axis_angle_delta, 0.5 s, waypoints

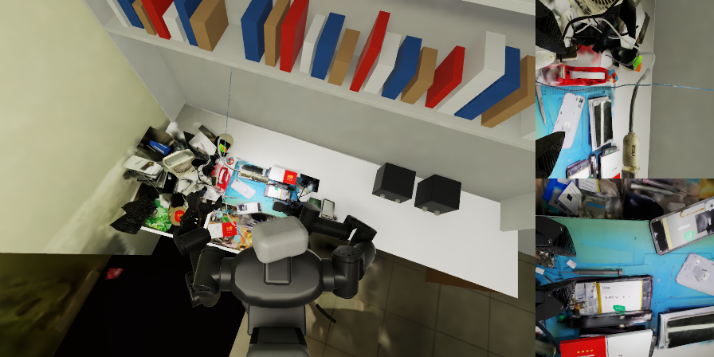R 345 -65 70, 36 23 -90, 92 -26 30, 30. L 376 325 236, 77 -26 -59, -31 -95 2, 92. Camera 53 19 1369, 33 1 -94, 1 -100 -1

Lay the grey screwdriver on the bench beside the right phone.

right position: 2.4 0.7 -5.3; rotation: -0.42 -0.26 0.87 0.4; gripper: 1.9
